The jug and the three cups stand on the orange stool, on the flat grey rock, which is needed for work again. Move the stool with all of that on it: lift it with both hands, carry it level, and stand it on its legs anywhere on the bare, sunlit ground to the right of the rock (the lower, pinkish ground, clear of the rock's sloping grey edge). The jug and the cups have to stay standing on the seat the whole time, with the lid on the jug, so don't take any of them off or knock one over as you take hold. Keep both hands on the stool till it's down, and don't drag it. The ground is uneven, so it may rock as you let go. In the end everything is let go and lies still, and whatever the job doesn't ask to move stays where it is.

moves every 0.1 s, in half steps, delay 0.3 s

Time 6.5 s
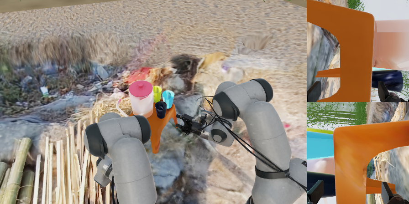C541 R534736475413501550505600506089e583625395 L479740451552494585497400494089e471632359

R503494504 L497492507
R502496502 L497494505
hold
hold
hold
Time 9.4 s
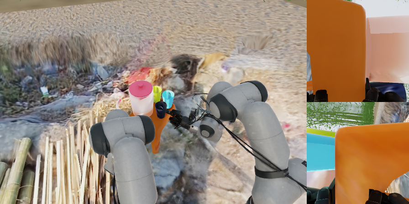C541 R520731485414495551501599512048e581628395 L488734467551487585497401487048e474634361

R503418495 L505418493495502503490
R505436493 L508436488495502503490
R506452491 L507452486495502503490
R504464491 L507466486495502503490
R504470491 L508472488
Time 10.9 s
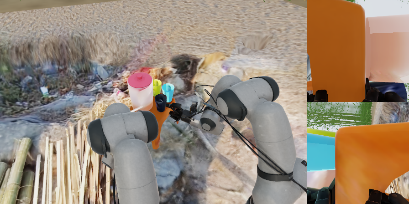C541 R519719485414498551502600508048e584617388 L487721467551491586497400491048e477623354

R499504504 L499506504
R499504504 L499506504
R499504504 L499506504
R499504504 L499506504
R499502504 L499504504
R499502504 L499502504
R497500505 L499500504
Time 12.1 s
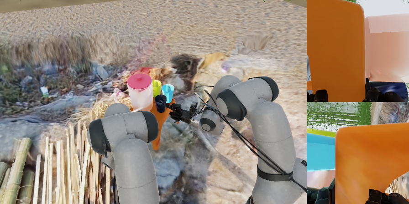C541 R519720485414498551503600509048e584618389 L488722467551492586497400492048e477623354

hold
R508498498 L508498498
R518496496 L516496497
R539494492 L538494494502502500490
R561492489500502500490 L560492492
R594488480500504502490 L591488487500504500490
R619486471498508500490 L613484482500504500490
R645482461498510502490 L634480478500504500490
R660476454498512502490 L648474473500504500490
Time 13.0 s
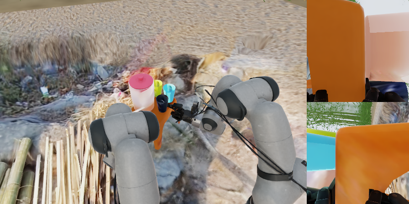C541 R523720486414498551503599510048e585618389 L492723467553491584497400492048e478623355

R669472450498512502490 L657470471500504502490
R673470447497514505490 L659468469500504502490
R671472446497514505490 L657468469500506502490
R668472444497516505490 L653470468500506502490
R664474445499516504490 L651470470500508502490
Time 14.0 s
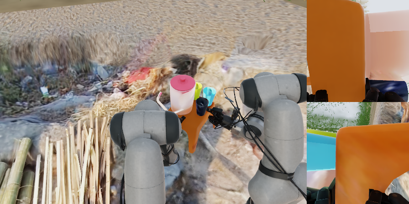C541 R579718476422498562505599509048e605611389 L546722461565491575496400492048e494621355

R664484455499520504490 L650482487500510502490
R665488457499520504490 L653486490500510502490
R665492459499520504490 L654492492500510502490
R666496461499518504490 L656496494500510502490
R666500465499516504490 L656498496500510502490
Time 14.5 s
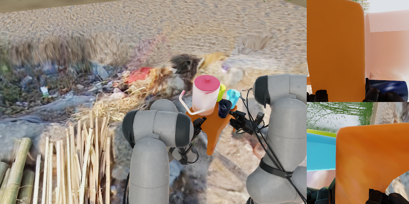C541 R613716467430497571505599509048e619611388 L578719456574492567496400492048e504621355

R667500467499514504490 L657500500500508502490
R667502469499514504490 L657502500500508502490
R667502469497512505490 L660502501500508502490
R668504471497512505490 L662504501498508502490
R668506471497512505490 L662506501498508502490e557566519
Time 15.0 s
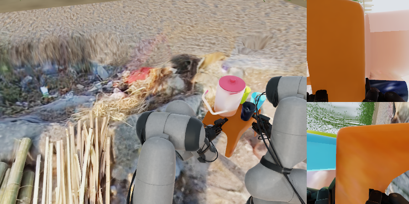C541 R644715459440496580505599509048e631614389 L608718452581492558496400492048e513626356

R668512473497512505490 L664512500498506500490e561578518
R668516473499510504490 L664518500500506500490
R660530475499510504490 L656530502500506500490
R654542476499508504490 L650542503500506500490
R631562483499506506490 L628562508500504502490
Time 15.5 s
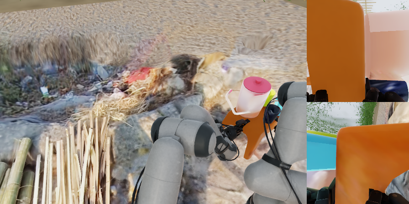C541 R675716453448496585506599509048e645621390 L638718449586493551497400493048e525636358

R612580489499506506490 L609578512500504502490
R581592497500504508490 L575590519
R555600501500504508490 L552598522500502500490
R534594505500504508490 L530592524
R524584505502502508490 L519584525
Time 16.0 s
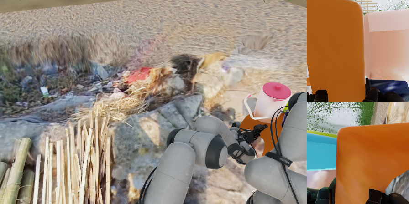C541 R698722447453497588507599508048e658632389 L662724446589493546496400493048e537651358

R517568505502502508490 L513566522
R513552503502502508490 L510552520
R512538499502502508490 L508538517
R510530500502502508490 L505528515
R510526498502502508490 L505524515
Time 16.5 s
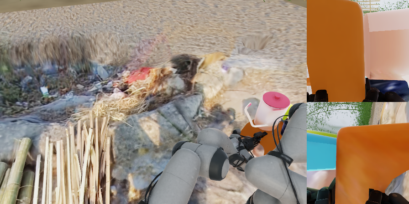C541 R704740447454497589507599507048e667647391 L668743446589494545497400493048e542669358

R508524498500502508490 L503524516
R507526496500504508490 L503524514
R507528496500504508490 L503526514
R505524497500504508490 L501522512
R502522498500504508490 L499522513
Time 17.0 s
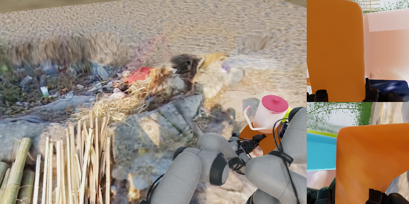C541 R705746448454496589507599508048e669653391 L669748447589494544497400492048e544676357

R500518498497502507490 L495520513
R500518498497502507490 L495518513
R498516498497502507490 L492518512
R497516496497502507490 L492518512
R497516496497502507490 L492518512
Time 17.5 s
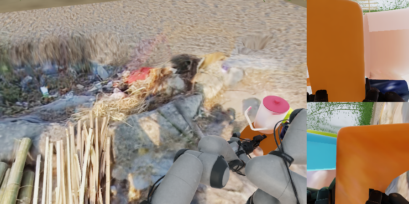C541 R706747447454495589507599509048e670654390 L670749447590493544497401490048e545679356

R495514497497502507490 L492516512494498499490
R496512499497500505490 L490516510494498499490
R496512499497500505490 L492516510494498501490
R495512497495500505490 L491514508494498501490
R495512497 L491514506494498501490
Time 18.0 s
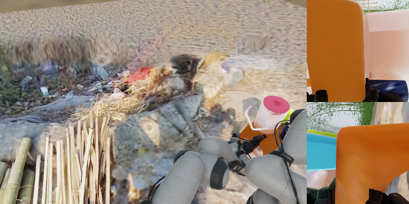C541 R706748447455494589506599509048e671655390 L670749447590492544496401490048e545680356

R497512496 L491514506494498501490
R497512496 L491514506494498501490
R497512496 L491514506494498501490
R497512496 L491514506494498501490
R497512496 L491514506494498501490
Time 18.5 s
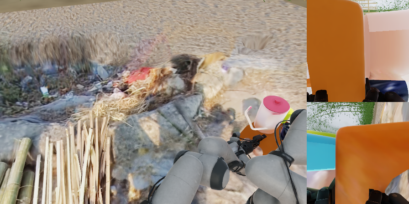C541 R706748448455494589504599509048e671655389 L670750448590492544496401490048e545681355

R497512496 L491514506494498501490
R497512496 L491514506494498501490
R497512496 L491514506
R500510498498500500540 L496512503498500500540
R500510500500500500540 L500510500500500500540
R500510500500500500540 L500510500500500500540
R502504502502500498533 L503510493500500500533
R516494488503500495524 L492508479500502500523
R528488476503500493514 L479506470500502500513
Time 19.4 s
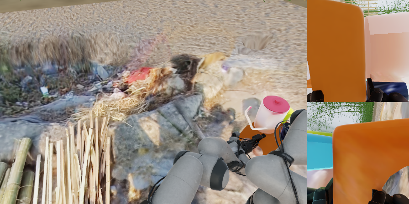C541 R705749447455493589502600508061e671656389 L669750449589492544496401490062e545682356

R545488440503500493505 L443506453
R554494409 L411504435
R550494406503498495500 L408498431
R542492416505496495500 L416488430
R520492449505494495500 L447478433
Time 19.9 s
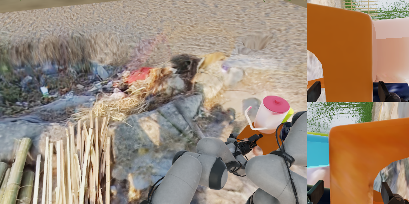C541 R708751443457494590502600507089e673657387 L665753449589492544495401491090e543681357

R503492477505492493500 L475472438
R493490495505492493500 L492472444
R488488502505492493500 L500474451
R490488502503492493500 L499476457
R492488500503492493500 L496488462
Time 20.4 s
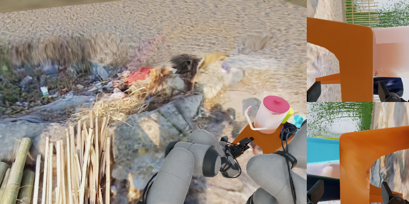C541 R716752431459493591501600508089e679660380 L653756445589492545496400492090e536671362

R493490497503494493500 L492506463
R495494497501496496500 L491526465495502505500
R497498496 L493536467493500504500
L495532477495500503500
L498522490
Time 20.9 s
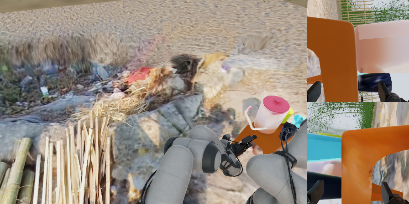C541 R714750431456493589503600509089e679660381 L654748443589490544495401487090e535666362

L502508502
L504500507
L504498507
L504498507
L504498507
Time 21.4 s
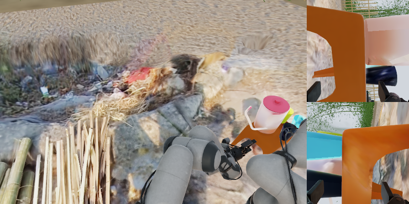C541 R714750431455493589504600509089e679660381 L652752439590493544496401490090e535665362

L503500505
L503502504
L502504502
L504506501
L504506499
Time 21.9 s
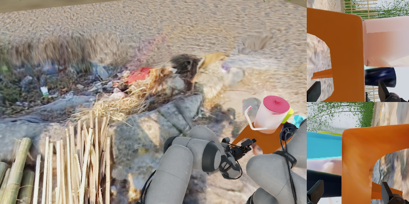C541 R714750431455493589503600509089e679660381 L652752439590492544496401490090e535665362

L504506499
L504508499
L502506500
L502506500
L502504500
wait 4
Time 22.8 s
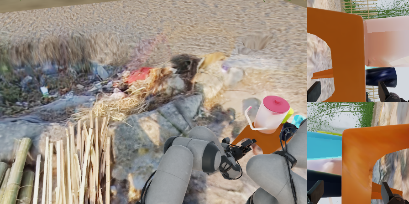C541 R714750431455493589503600509089e679660381 L653752439589492544496401490090e535665362

hold
hold
hold
hold
hold
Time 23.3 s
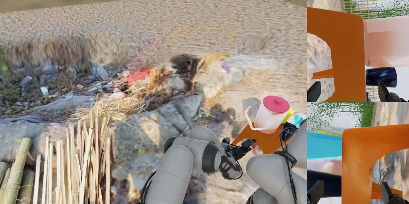C541 R714750431455493589503600509089e679660381 L653752440589492544496401490090e535666362

done
